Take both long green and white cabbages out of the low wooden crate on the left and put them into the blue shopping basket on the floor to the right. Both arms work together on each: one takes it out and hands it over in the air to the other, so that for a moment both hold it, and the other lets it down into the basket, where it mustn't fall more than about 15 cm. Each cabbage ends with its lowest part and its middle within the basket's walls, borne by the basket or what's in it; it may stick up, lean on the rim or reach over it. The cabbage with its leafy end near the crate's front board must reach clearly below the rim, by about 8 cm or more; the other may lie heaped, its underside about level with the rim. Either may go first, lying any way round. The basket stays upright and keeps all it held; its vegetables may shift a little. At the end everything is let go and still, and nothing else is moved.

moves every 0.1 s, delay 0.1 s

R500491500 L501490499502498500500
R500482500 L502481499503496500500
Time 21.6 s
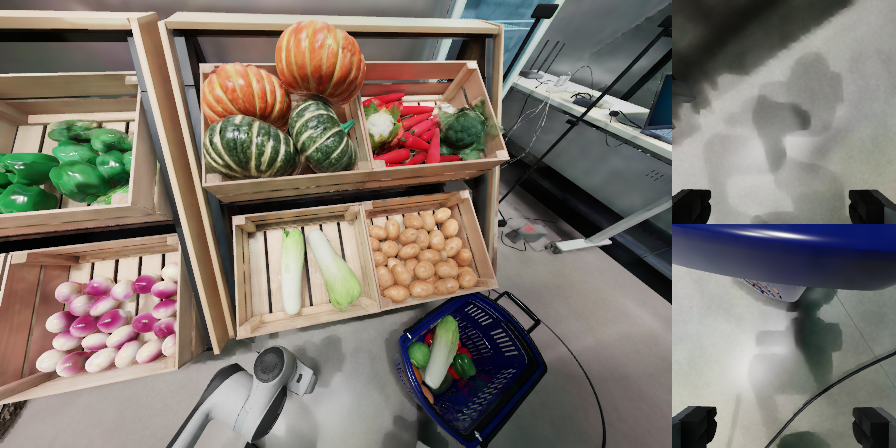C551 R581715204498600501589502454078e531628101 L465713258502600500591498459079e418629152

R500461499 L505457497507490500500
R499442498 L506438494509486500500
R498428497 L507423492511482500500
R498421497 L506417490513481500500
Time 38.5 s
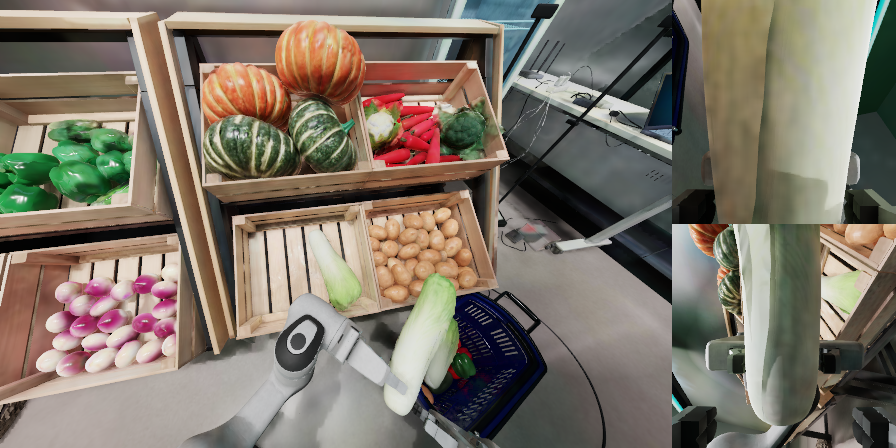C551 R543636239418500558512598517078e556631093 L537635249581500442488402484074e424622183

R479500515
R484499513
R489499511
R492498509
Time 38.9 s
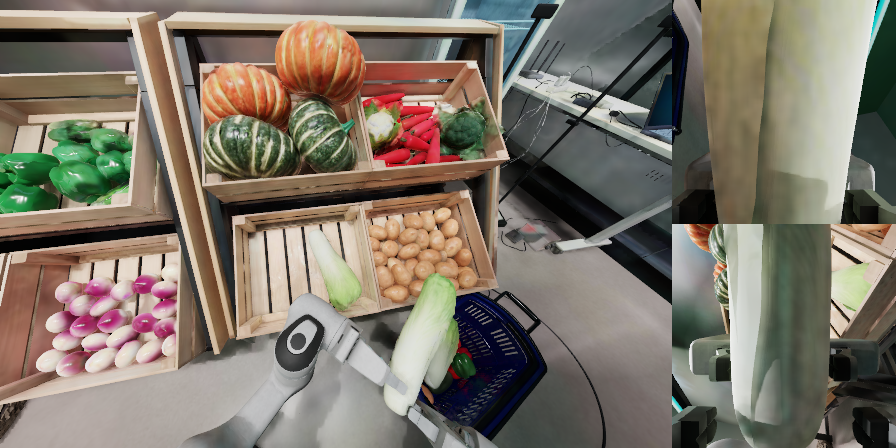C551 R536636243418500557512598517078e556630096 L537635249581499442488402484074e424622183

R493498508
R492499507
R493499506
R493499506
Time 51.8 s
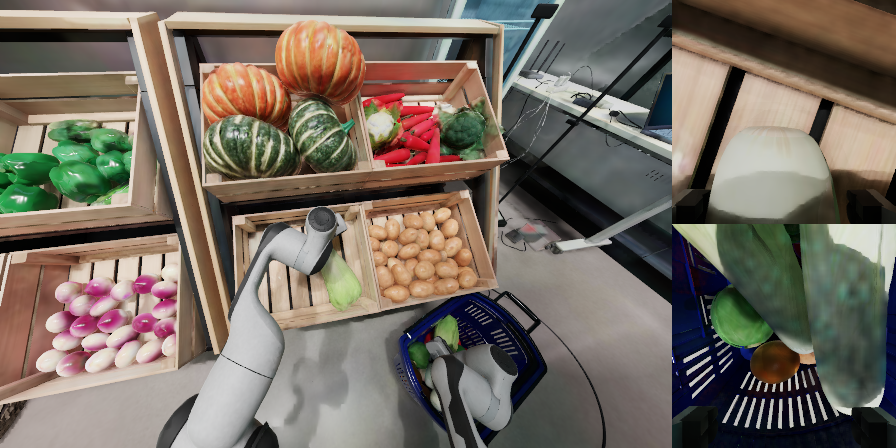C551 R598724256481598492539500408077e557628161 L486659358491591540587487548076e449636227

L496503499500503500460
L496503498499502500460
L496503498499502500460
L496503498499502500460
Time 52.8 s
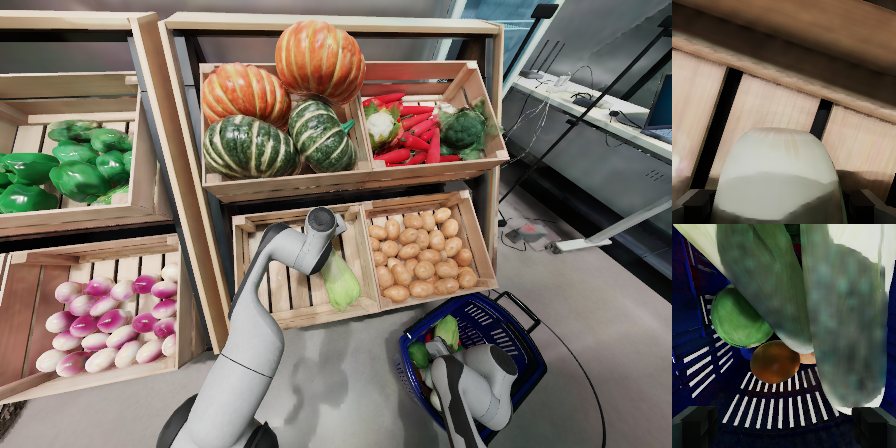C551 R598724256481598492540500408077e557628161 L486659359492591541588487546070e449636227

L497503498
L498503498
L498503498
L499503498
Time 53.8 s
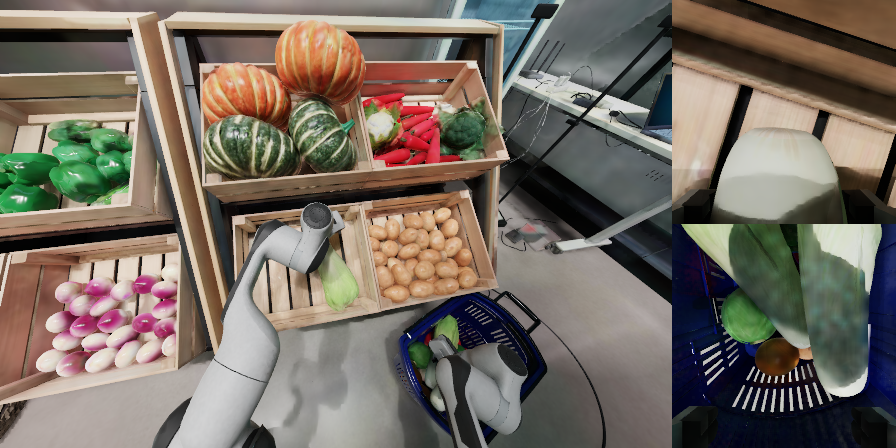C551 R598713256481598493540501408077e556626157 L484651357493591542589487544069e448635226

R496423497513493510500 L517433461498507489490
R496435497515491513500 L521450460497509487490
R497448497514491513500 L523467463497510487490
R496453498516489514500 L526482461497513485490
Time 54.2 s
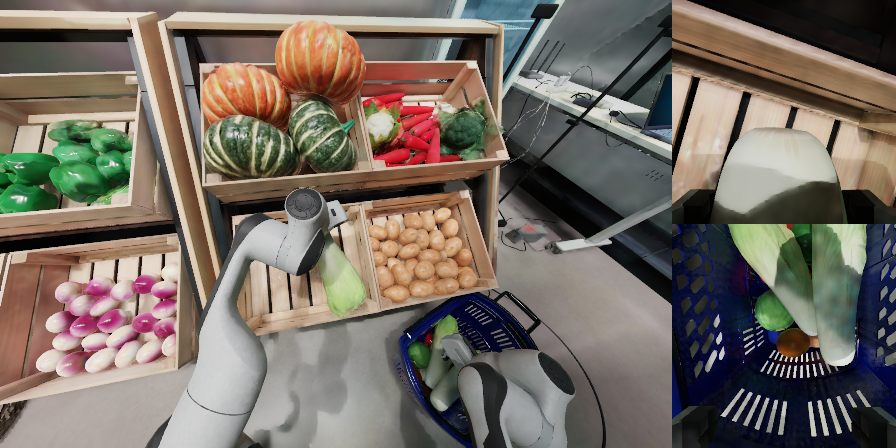C551 R596690256476597504543514411077e554624148 L488632347505590543590477537069e446632221

R493454500519488516500 L530492457497515483490
R494466500515490513500 L523496465498511486490
R494466499516490513500 L523498461498511485490
R492465500518489514500 L525499458499513483490
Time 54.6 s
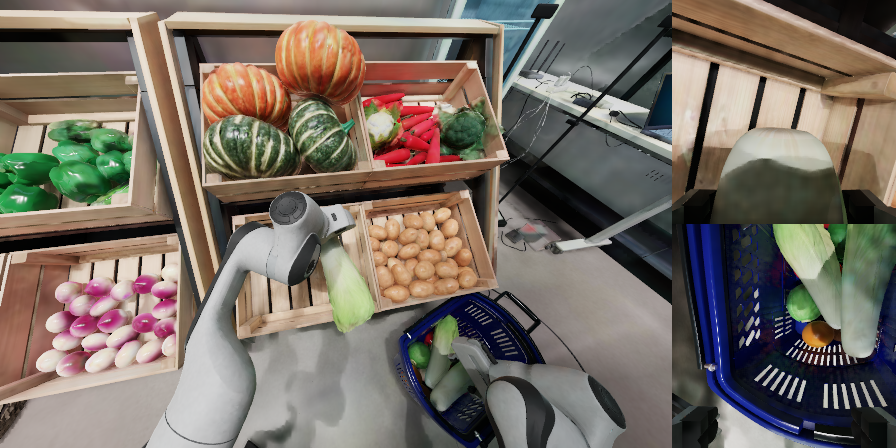C551 R594678256466592517547533418077e554623142 L495629339523589539590465526069e444628214

R493473500514490512500 L520498465499510486490
R493472499516490512500 L522499461499511486490
R492470500519489513500 L525498457499513484490
R493476500516490511500 L521497465499511486490
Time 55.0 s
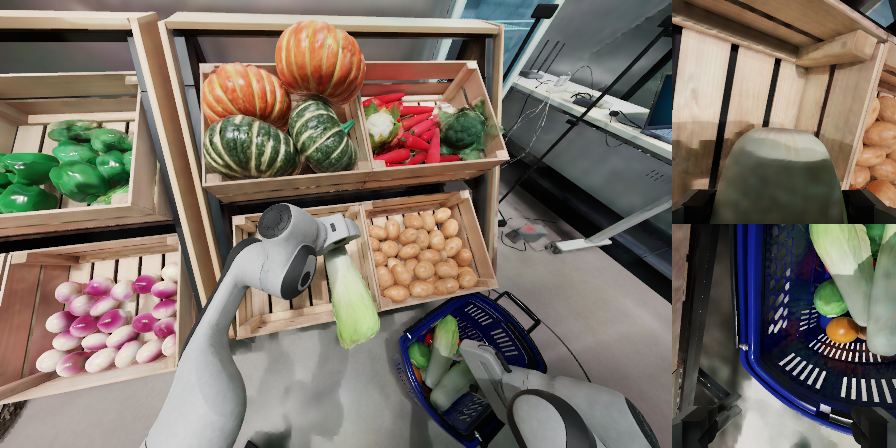C551 R592671256455585527549549427077e553622139 L502629331540585535587453515069e441625206

R493475498517490512500 L522497462499511485490
R491473498519489513500 L525497459500513483490
R492479498516490511500 L521497465500510486490
R492477498517490512500 L523497462500511485490
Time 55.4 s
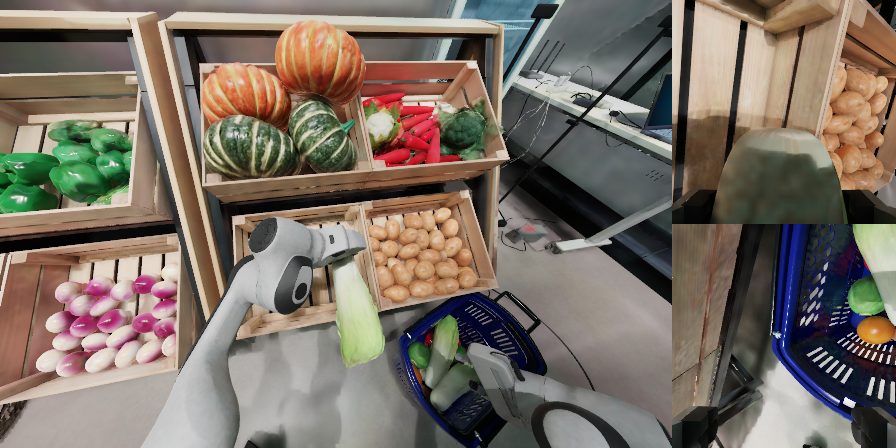C551 R589664257445576535548563440077e553622137 L508630322556578528580440505069e439623199

R490475498519489513500 L526496458499513484490
R492479498517491511500 L523495464499511486490
R492477497518491511500 L526496461500512485490
R491474497520490512500 L529495458500513484490
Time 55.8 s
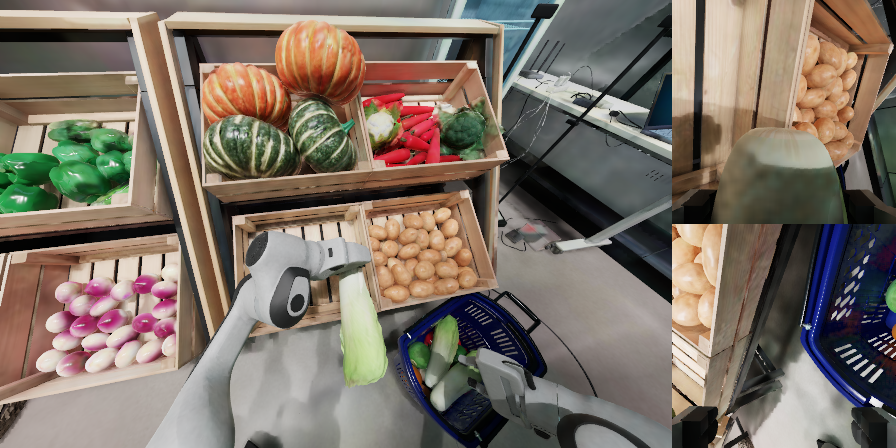C551 R587658257436565541545575453077e553622136 L514631314569570521572430497069e437622193

R492477497518491511500 L525495463500511486490
R493475497519491511500 L526495460499511485490
R492474498521490512500 L527495457499513483490
R493477498518491510500 L524494462499511485490
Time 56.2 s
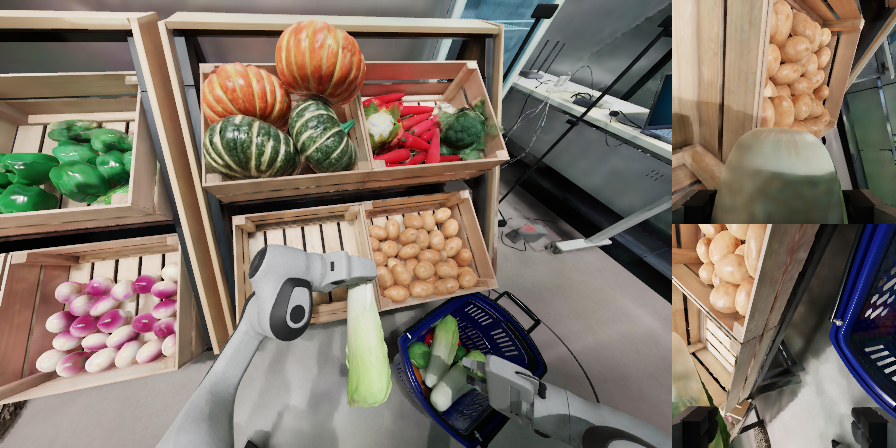C551 R584652257427551545540586468077e554622135 L521631305579560512561421489069e436622189

R493476498519491511500 L525495459500512484490
R492474499521490511500 L526494456500513483490
R493476500519491510500 L523493461499512485490
R494476500520491511500 L525493458499512485490
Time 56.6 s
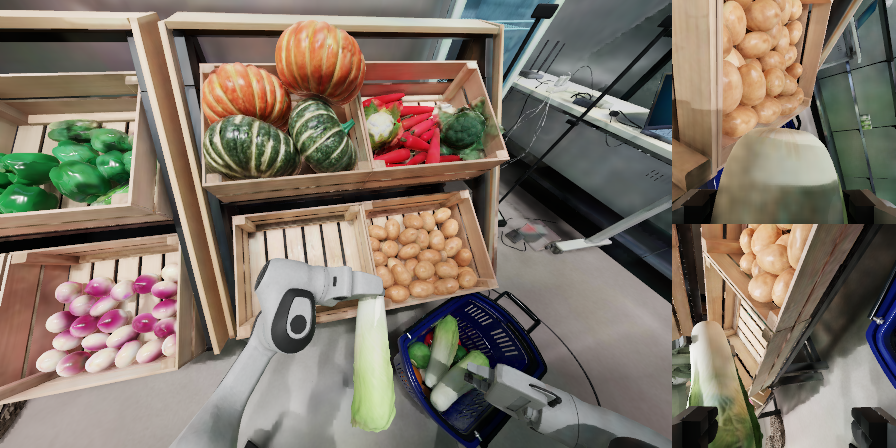C551 R581646256419537546533593484077e554622135 L527633296588548503547414482069e434621185

R493475501521491511500 L526493455499514484490
R495477502519492510500 L523492458499513485490
R494477504520492511500 L524492454498515484490
R492475505521491511500 L525492452498516483490
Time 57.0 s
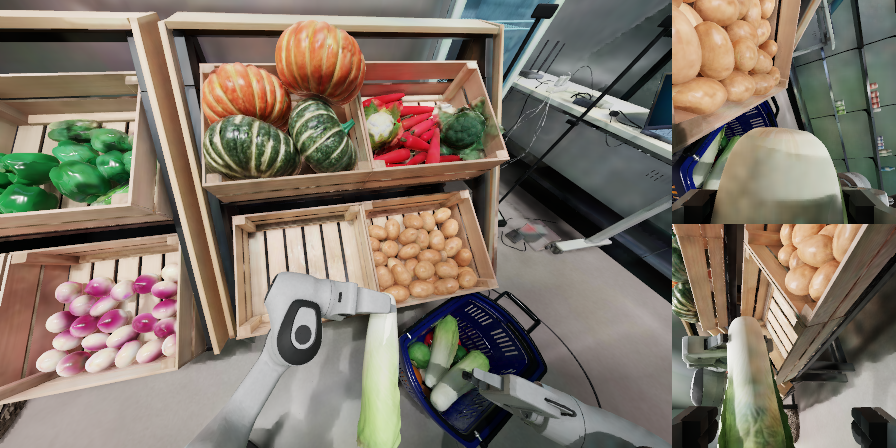C551 R578640255413522544525597500077e555622135 L535634286593536494534409477069e433621183

R493478505519492510500 L522490456498515484490
R484481509517493509500 L523491454498515483490
R479484512515494507500 L522490455498515483490
R476485513514495506500 L521489457498515484490
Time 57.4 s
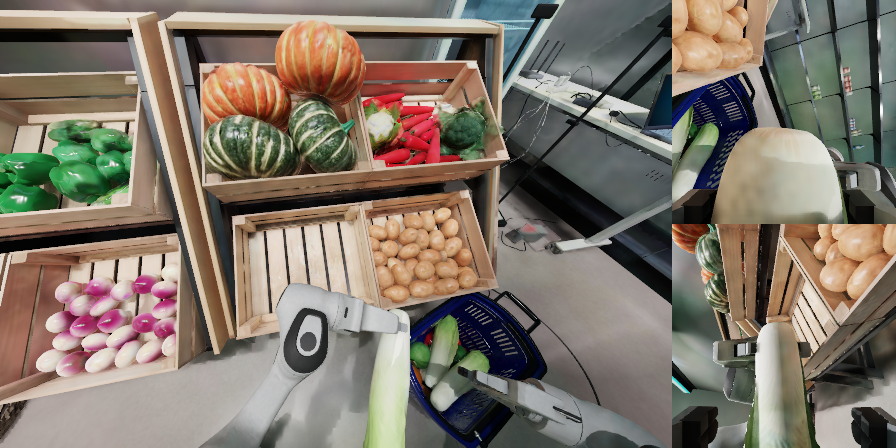C551 R574635256409509541516598514077e555622136 L541636276596523483518405475069e433621181

R479489512511496505500 L519489460499514486490
R485492510509498504500 L516487465499512487490
R490494509507499503500 L513486470499511488490
R494494508507500502500 L511486474498510490490
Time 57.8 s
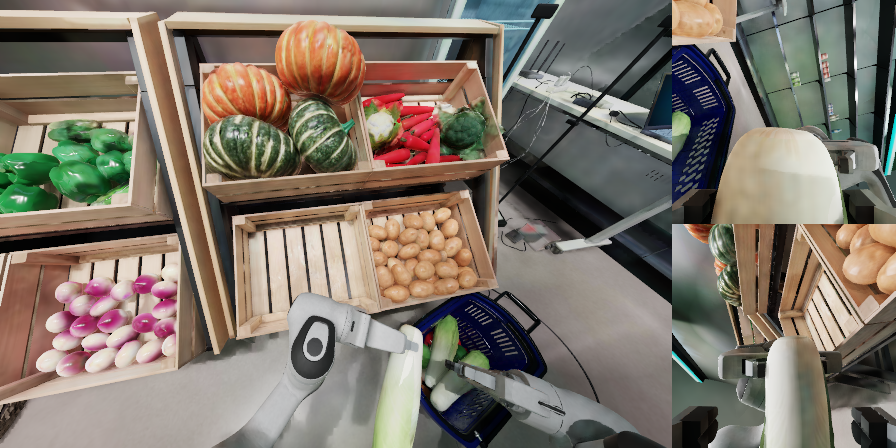C551 R567633258407503537512597520077e555622137 L547637268596512473505404473069e432621181

R496494508507501501500 L509486477498509491490
R497494508506501501500 L508486480498508492490
R498494508506501501500 L508486482498507492490
R499494507506501502500 L508486482498507493490
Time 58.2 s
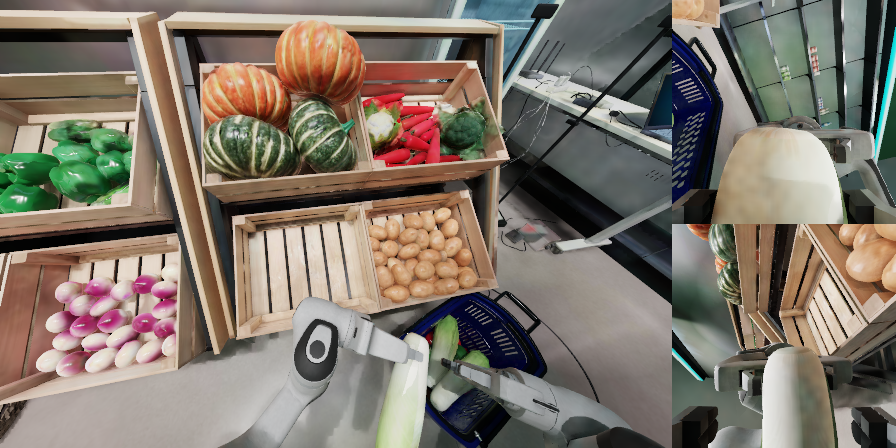C551 R565633258407503537511597521077e554622137 L549637263595507469499404473069e432621181

R500494506506501502500 L508486482498508493490
R501494506506501502500 L508486483498508493490
R501494506506501501500 L507486486498507494490
R501494506506501501500 L506486489498506495490
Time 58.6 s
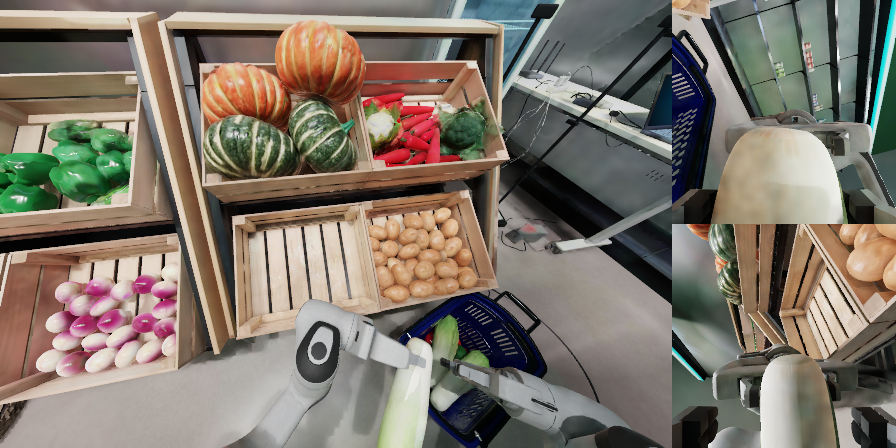C551 R565633259407503536511597521077e554622137 L550637261594505467495404473069e432621181

R501494506506501501500 L505486490498505495490
R501494506506501501500 L505485491498505495490
R501494506506501501500 L505486491498505495490
R501495506505501501500 L505486491498505496490
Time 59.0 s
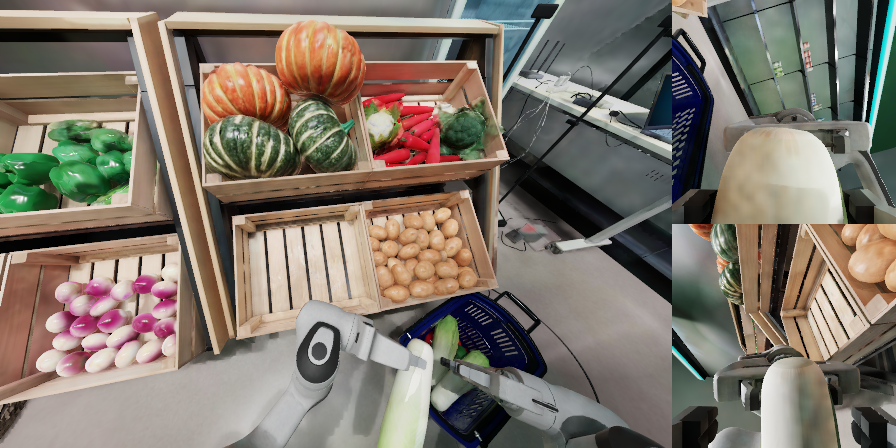C551 R565633259407502537511597522077e554622137 L550637261594504466494404473069e432621181

R501497505503501501500 L504486491498505496490
R501499504 L504486491498505496490
R501500503 L504486491498505496490
R501500503 L504486491498505496490
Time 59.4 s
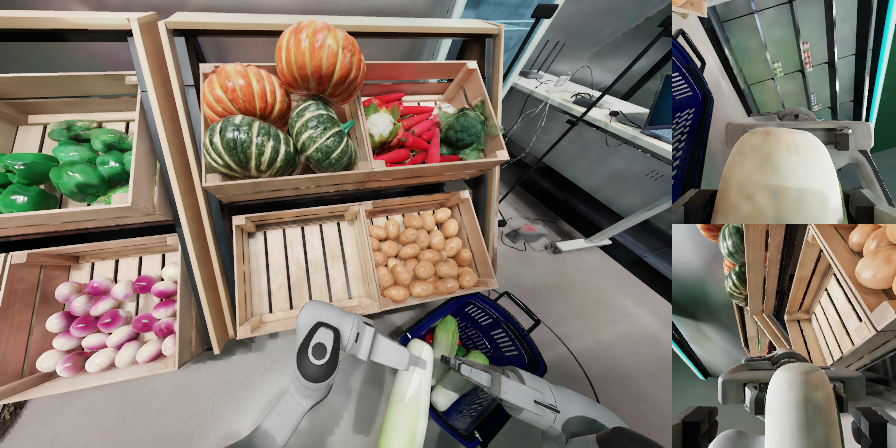C551 R565632259407500538511596525077e554622137 L550637261594504466494404473069e432621181

R500500502 L504486491498505496490
R500500502 L504487493498504497490
R500500502 L504489496499503498490
L503492499
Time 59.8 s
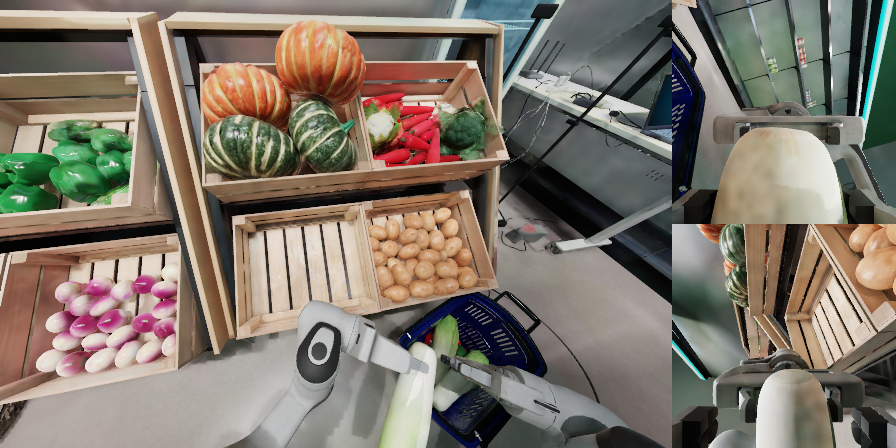C551 R565632260407500538510596525077e554622137 L551635258593501463491404474069e432621181

L502494501
L502496501
L502496502
L502497501
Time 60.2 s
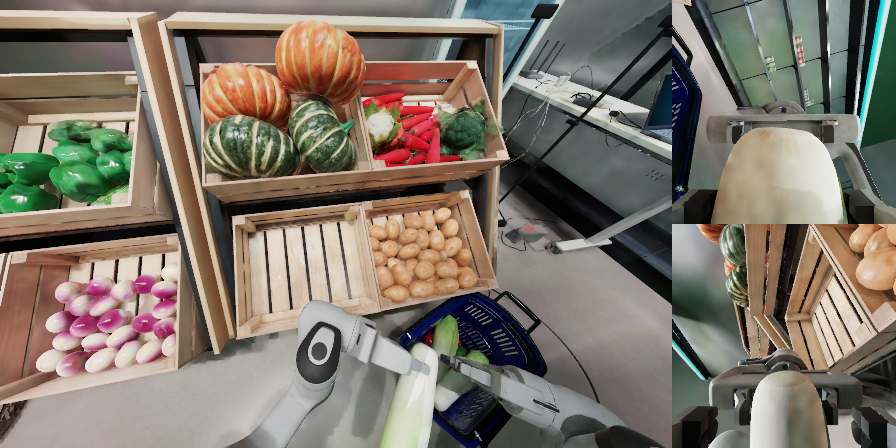C551 R565632260407500538510596525077e554622137 L551634258593500462490404474069e432621182

L502497501
L502498501
L502498501
R495499503 L502498501
R490499505 L502498501
R481499510 L502498501
R476499511 L502498502
R479499509 L502498502
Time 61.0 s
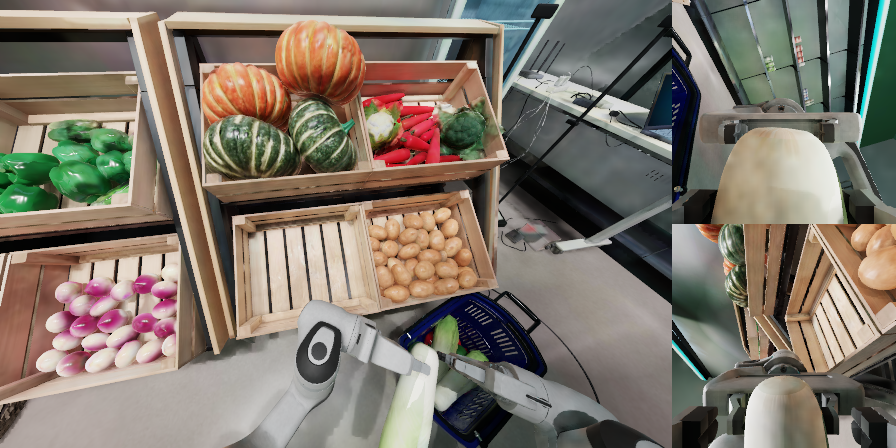C551 R562632262407500538510596525077e554622138 L551634258593500462490404474069e432621182

R481499507 L502499502
R485499504
R488499503
R491499501
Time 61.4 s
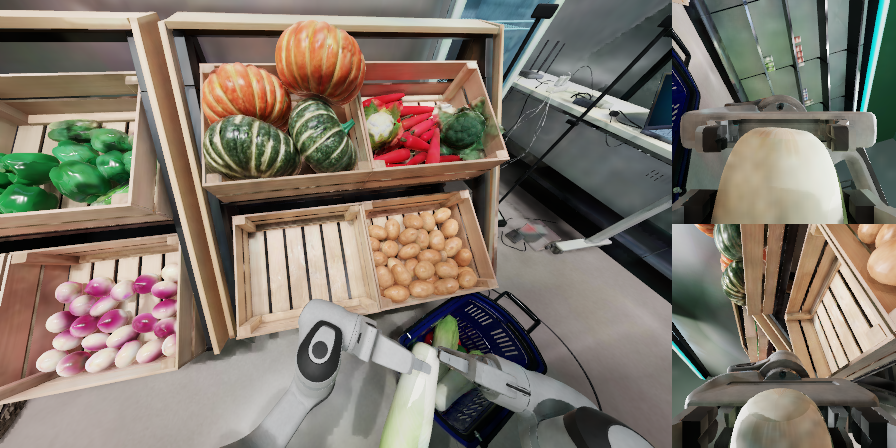C551 R556632265407500537510596526077e553622138 L551634258593500462490404474069e432621182

R492499500
R492499499
R491499498
R491500498
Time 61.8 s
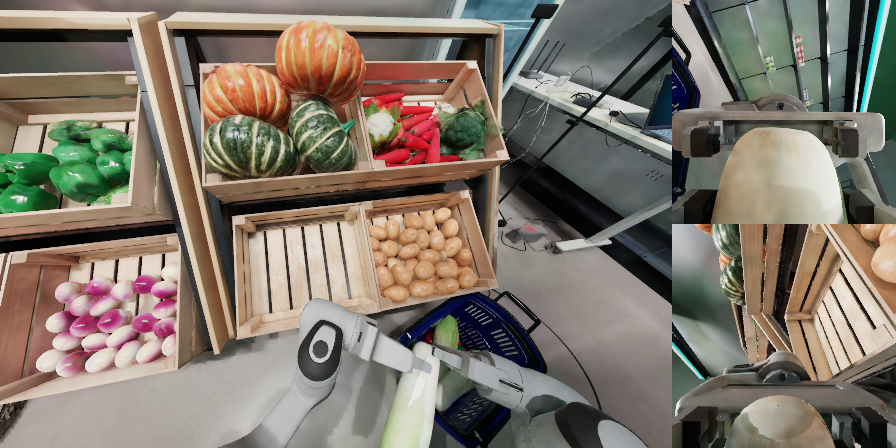C551 R554632266407500537511596526077e553622138 L551633259592500462490404475069e432621182

R491500496
R492500495
R494500494
R496500493
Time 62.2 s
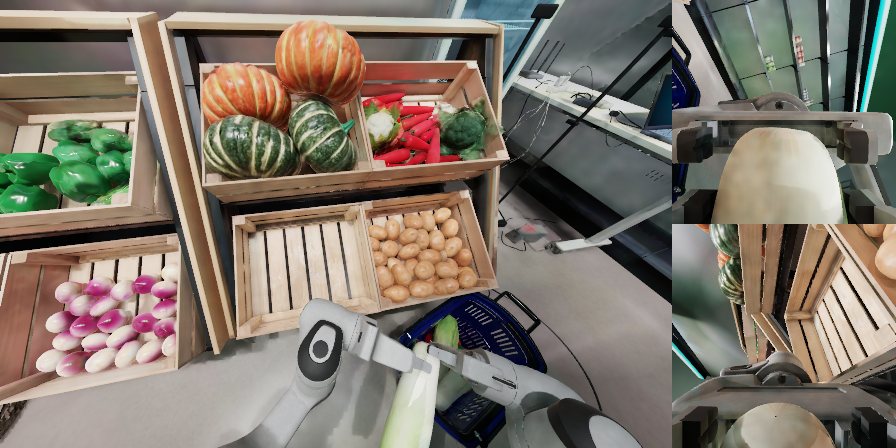C551 R551632267407500537511596526077e552622139 L551633259592500462490404475069e432621182

R498500493
R498500492
R498499493
R498499494
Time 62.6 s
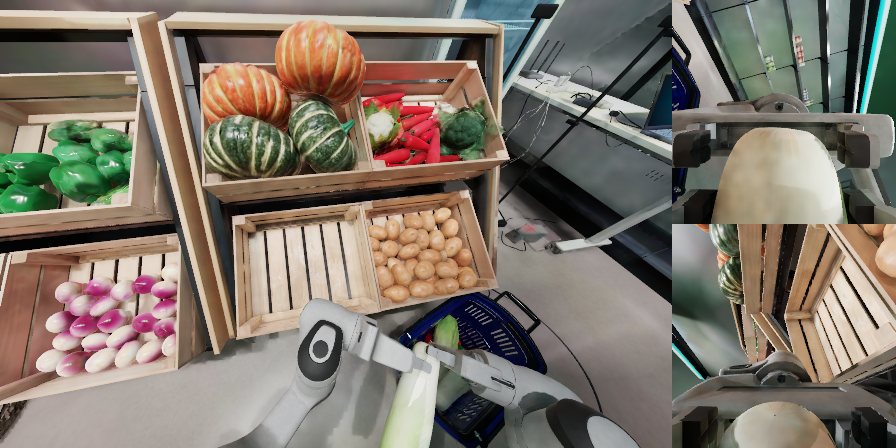C551 R551632267407500537511596526077e552622138 L551633259592500462490404475069e432621182

R499499495
R499500495
R499500495
R499500495
R499500495
R499499495
R499499496
R499499497
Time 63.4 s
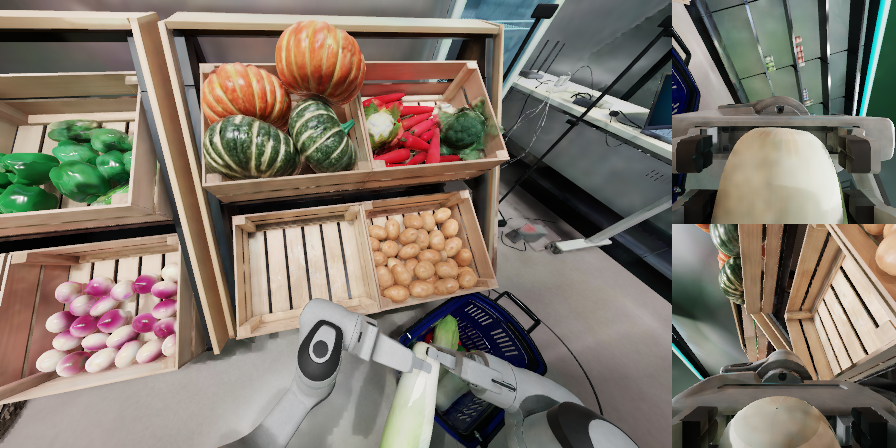C551 R551632266407500537510596525077e552622137 L551633259592500462490404475069e432621182

R499500498
hold
hold
hold
R499500499500500500460
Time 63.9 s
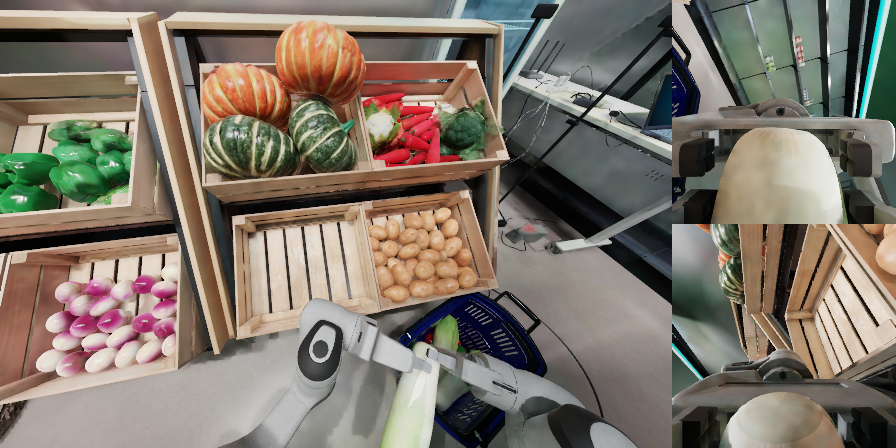C551 R551632266407500538510596525077e552622136 L551633259592500462490404475069e432621182

R499499499500500500460
R500500499500500500460
R500501500500500500460
R500501500500500500460
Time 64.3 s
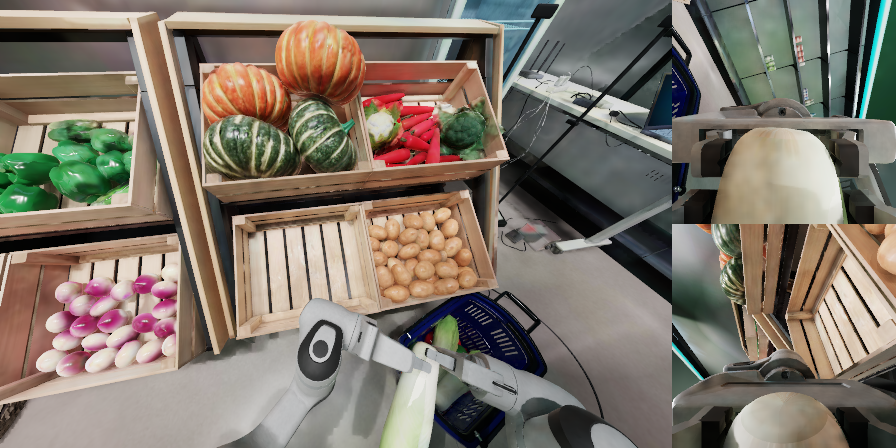C551 R551631266407500538510596526059e552622136 L551634259592500462490404475069e432621182

R500501500500500500460
hold
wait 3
L500499499500500500514
L500499499500500500510
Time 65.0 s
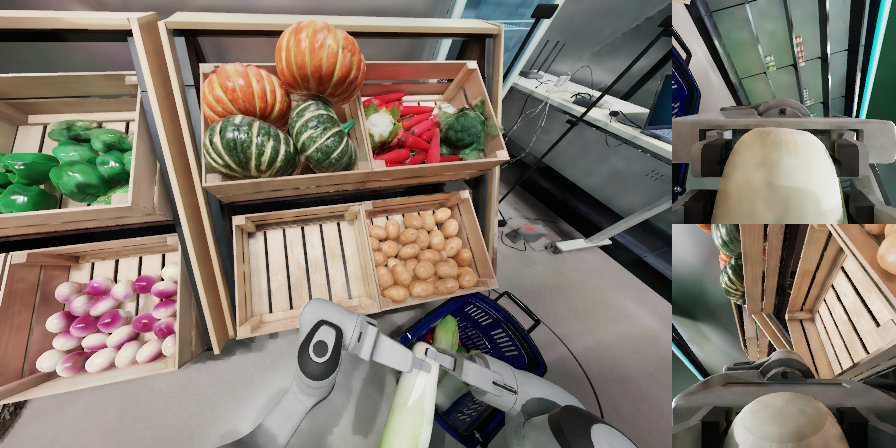C551 R551631266407500538510596526059e552622136 L551634259592500462490404475069e432621182

L500499499500500500510
L500500499500500500506
hold
hold
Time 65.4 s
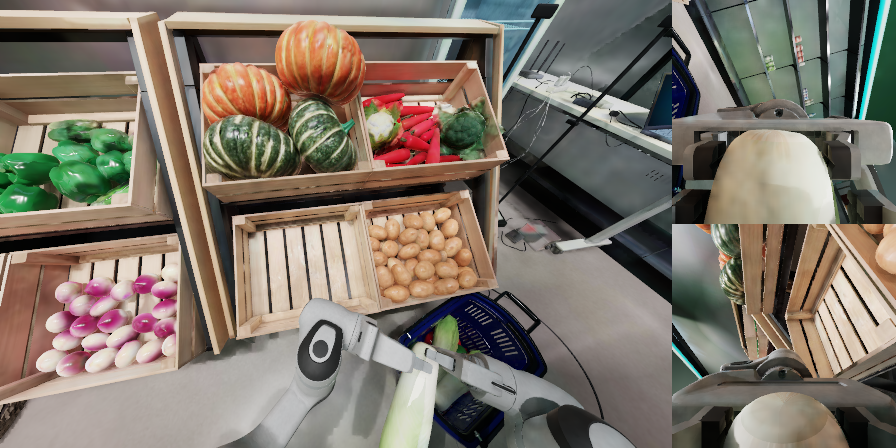C551 R551632266407500538510596526059e552622136 L551633259592500462490404475077e432621182

hold
R511498495 L493501502
R522498491 L486501505
R536502491497502496490 L475501509
R547507491494504493490 L466502512
R548509492492505491490 L464503512
R549512497488506488490 L462505512
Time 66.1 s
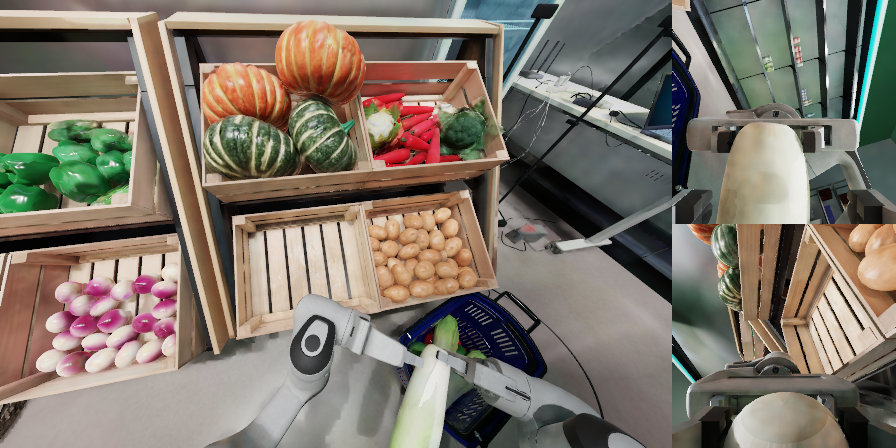C551 R559633264409502542514596524059e553622136 L546632261592499462489404475077e431621182

R548514503485508486490 L462505511
R537511506487507488490 L470506507
R539513510486509488490 L476506504
R542516512484510486490 L481506502
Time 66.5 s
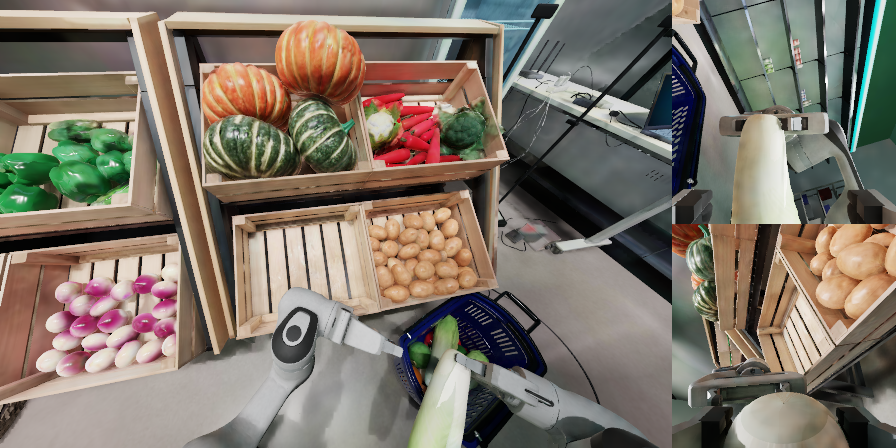C551 R571637263414516549526596514059e553622135 L537632266592499462489404475077e429621182

R537515511485508488490 L487506500
R541515512485509488490 L490506499
R545517512484510487490 L493506499
R540514511486509489490 L494505498
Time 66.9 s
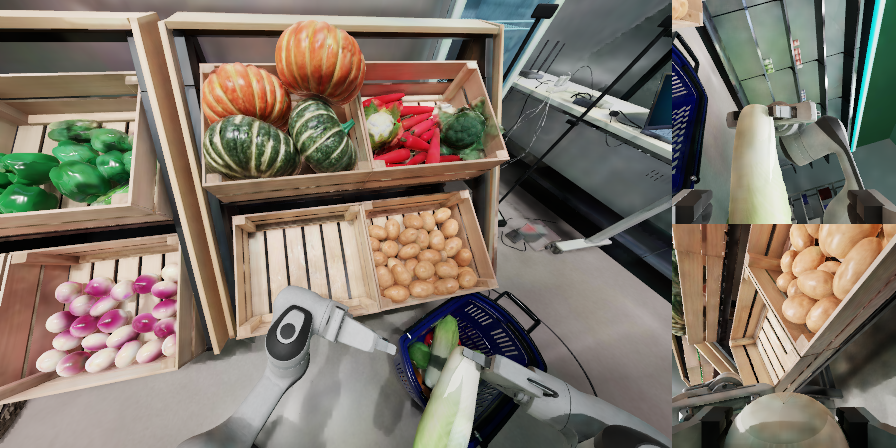C551 R580641265422531555538593500059e554622137 L534632266592499462489404475077e429621181

R543515511485510488490 L494505498
R546517512483511487490 L494505498
R540514510485509489490 L494505498
R543515511485510488490 L494505498
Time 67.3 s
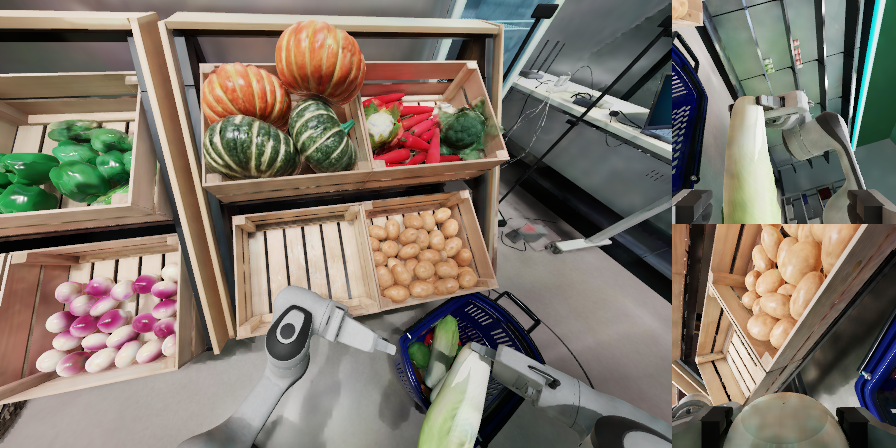C551 R590646268433546558548587486059e555622140 L534632266592499462489404475077e429621181

R547517512484511487490 L495505499
R541515510486510489490 L496503499
R544516511485511488490 L498502499
R548517511484512487490
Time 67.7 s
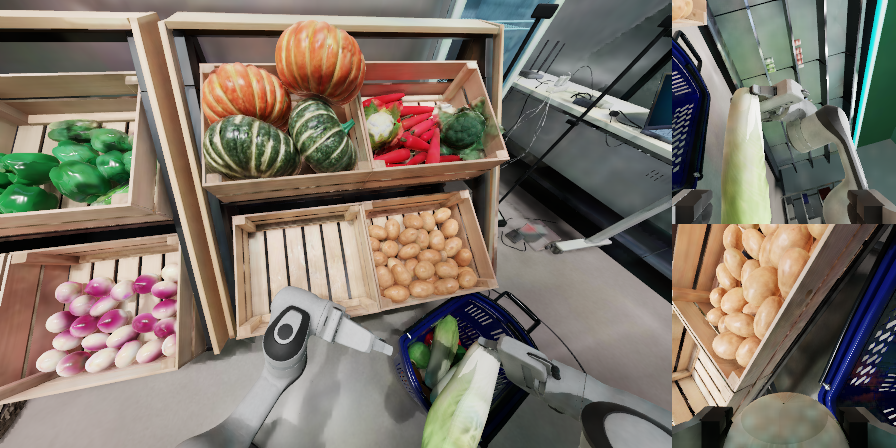C551 R600650270444560558555579472059e557623144 L533633266592500462490404475077e428621181

R542514509485510489490
R545516510485511488490
R549518510484513487490
R543515509486511489490
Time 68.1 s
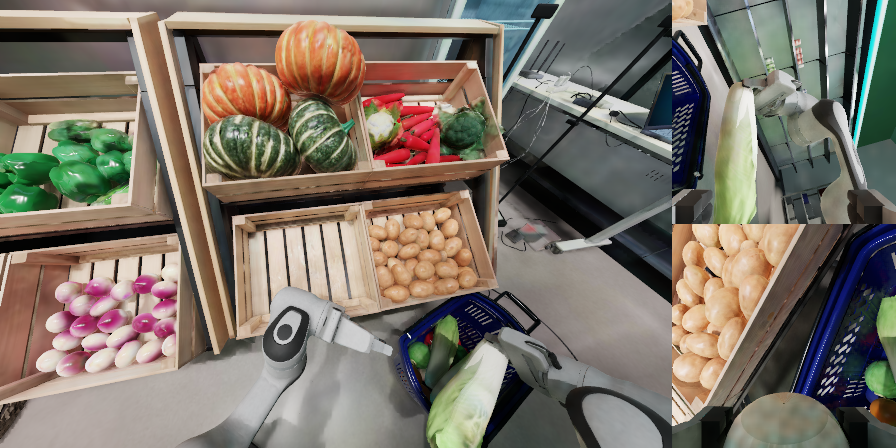C551 R610654272458572556560568458059e558624148 L532633266592500462490404475077e428621180

R545516510485512488490
R549518510484513487490
R543515508486512489490
R546517509485513488490
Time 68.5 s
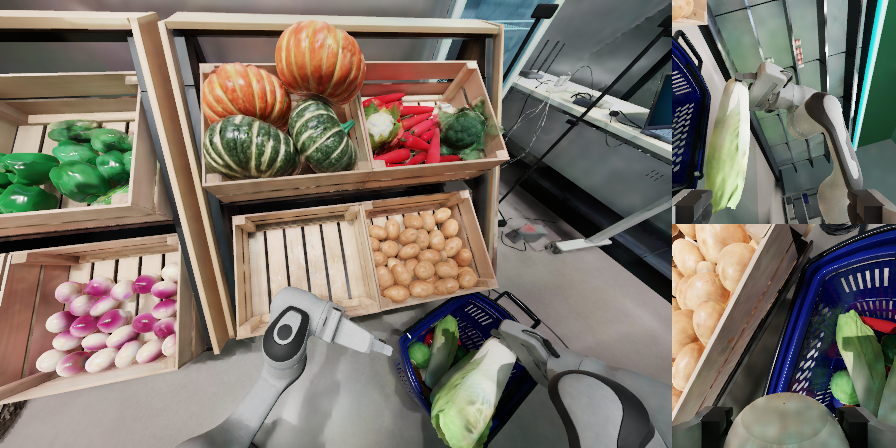C551 R620658274472582551563555445059e560626153 L532634266592500462490404475077e428621180

R550519510484514487490
R544516508486512489490
R545520511486513488490
R546524512485514486490
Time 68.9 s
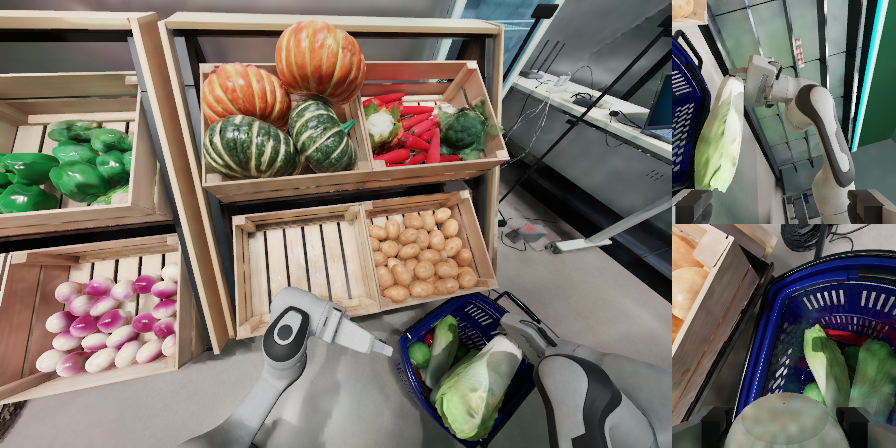C551 R630662275486589543562542434059e562629159 L533634266592500462490404475077e428621180

R541522510486512488490
R538528512486512488490
R537534513486513487490
R536536513486513487490
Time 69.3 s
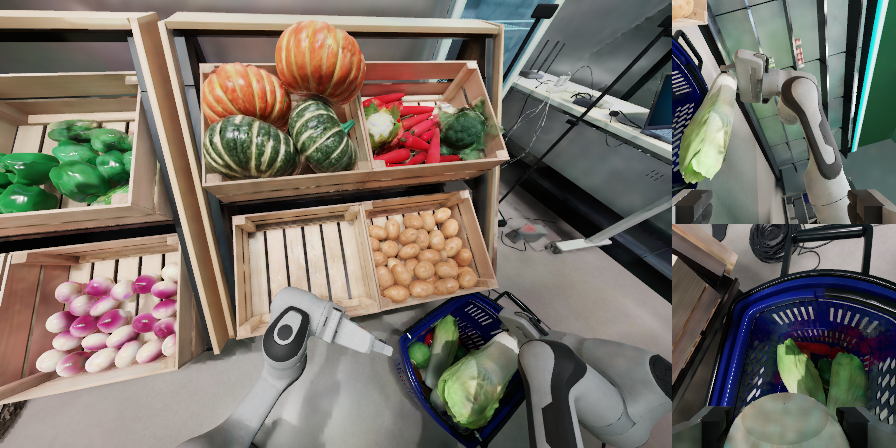C551 R639669278500594534559528424059e564632166 L533634266592500462490404475077e428621180

R530542515487512488490
R526545515489511489490
R523548515489511489490
R519537510491509492490
